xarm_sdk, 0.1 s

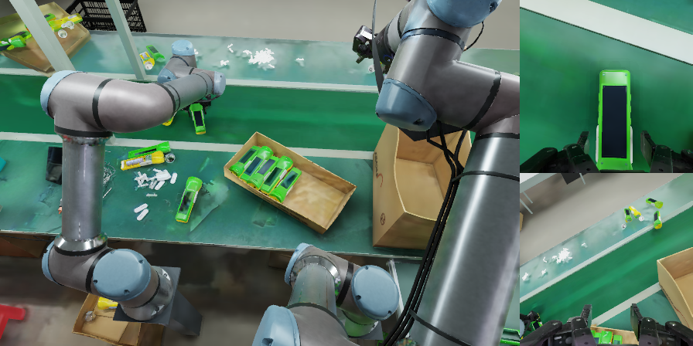R 397 -249 553, 65 1 -76, -38 -87 -33, 49. L 740 291 44, 0 0 -100, -32 95 0, 63. Camera -176 -35 936, 57 3 -82, 7 -100 1
right.set_servo_cartesian([397.4, -248.7, 552.5, -156.8, -33.9, -37.1])
right.set_gripper_position(478)
left.set_servo_cartesian([740.4, 290.9, 43.5, 179.9, 0.3, -161.6])
left.set_gripper_position(610)

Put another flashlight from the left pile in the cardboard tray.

right.set_servo_cartesian([397.4, -248.7, 552.5, -156.7, -33.9, -37.2])
right.set_gripper_position(476)
left.set_servo_cartesian([740.3, 290.7, 32.8, 179.9, 0.2, -161.7])
left.set_gripper_position(608)
